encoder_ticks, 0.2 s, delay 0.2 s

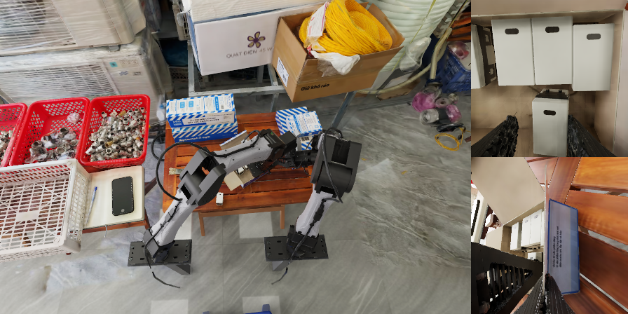R joints -20 110 58 -50 -61 -40, 311 -184 65, 21 85 -48, 34 -52 -78, 1. L joints -56 133 111 -69 -14 -86, 285 -116 44, 18 15 -97, 50 -87 -4, 37. Camera -166 -27 983, 48 -1 -88, -3 -100 -1
1818,3297,2708,1481,1352,1590,1,1409,3563,3314,1262,1894,1069,37

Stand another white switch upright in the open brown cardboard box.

1818,3297,2708,1481,1352,1590,0,1474,3340,3046,1400,1915,1370,38
